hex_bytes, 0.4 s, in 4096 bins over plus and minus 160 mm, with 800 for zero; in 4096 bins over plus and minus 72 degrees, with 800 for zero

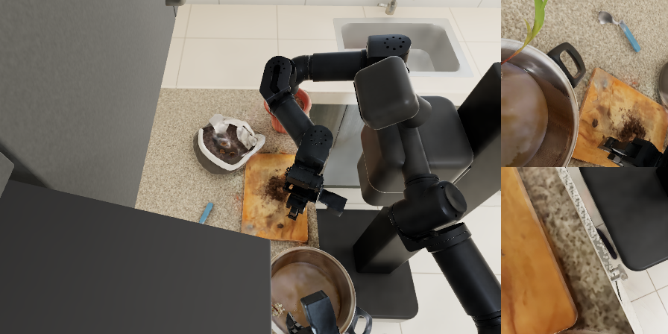R 145 1010 457, -1 100 -1, -45 -1 -89, 35. L 113 809 116, -20 77 61, 94 -1 33, 41. Camera 1054, 0 85 53, 100 0 0

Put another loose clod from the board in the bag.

80C80E84D8008017FEA9C8008008008008008009FA
